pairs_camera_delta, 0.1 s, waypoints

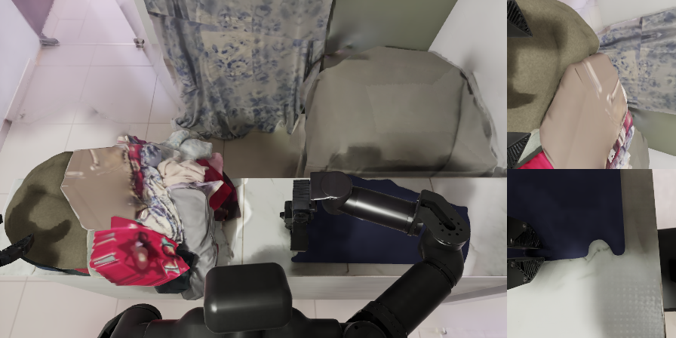R 134 189 1110, 2 44 90, -100 -6 5, 9. L -577 140 834, 39 -36 85, 89 40 -23, 103. Camera 1103, -1 -45 -89

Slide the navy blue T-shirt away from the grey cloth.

R: position x=-50 y=+4 z=-2 rotation rx=-0.3 ry=+0.2 rz=+0.9 grip=-9
